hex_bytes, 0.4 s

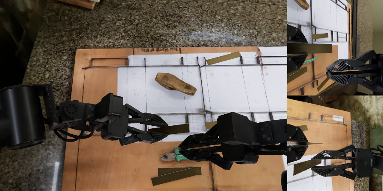R 103 576 89, -65 76 2, 4 1 100, 7. L 49 621 147, 88 47 -3, -4 0 -100, 23. Camera 776, 0 93 37, 100 0 0

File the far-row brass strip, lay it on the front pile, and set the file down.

9C790C8127F9A65802FFF800800800800800800FFF
